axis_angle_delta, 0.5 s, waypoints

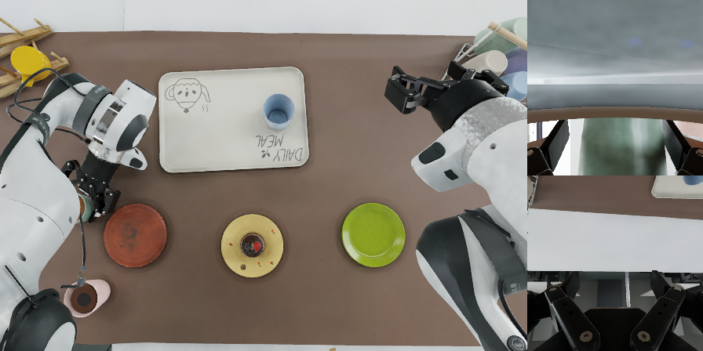R 674 -252 357, 74 8 -67, -9 100 2, 87. L 458 447 35, -78 54 -31, -57 -82 0, 88. Camera 443 -1 862, 12 -1 -99, 0 -100 1

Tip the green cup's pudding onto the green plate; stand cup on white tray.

right position: 0.0 0.0 0.0; rotation: -0.30 -0.27 -0.91 0.1; gripper: 8.7
left position: 0.0 -0.1 0.0; rotation: 0.20 0.60 -0.78 0.1; gripper: 4.8
